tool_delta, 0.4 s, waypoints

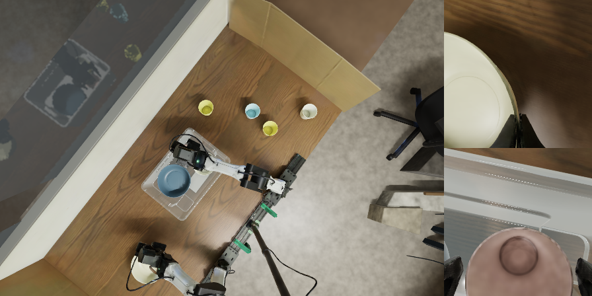R -191 1346 80, -42 88 21, 45 0 89, 90. L -352 1364 -413, -49 87 -5, 31 22 93, 4. Camera 1443, 0 100 7, 100 0 0

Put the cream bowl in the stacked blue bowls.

R546520437499502502501 L561510395497506506496
